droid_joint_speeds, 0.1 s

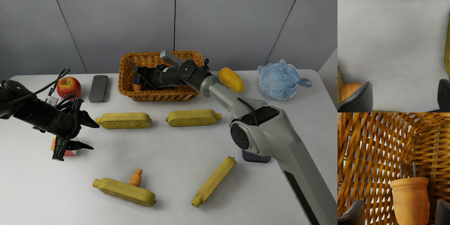R joints 27 159 -134 52 30 -8, 552 93 67, 41 69 -59, 16 -69 -70, 47. L joints 2 101 -54 -40 52 -49, 312 218 110, 5 -49 -87, 97 -17 15, 55. Camera 9 3 687, 55 0 -83, 0 -100 0

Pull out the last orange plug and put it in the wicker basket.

[0.01, -0.47, 0.60, 0.10, -0.06, -0.12, 0.52, 0.07, -0.09, 0.26, -0.10, 0.08, 0.29, 0.43]
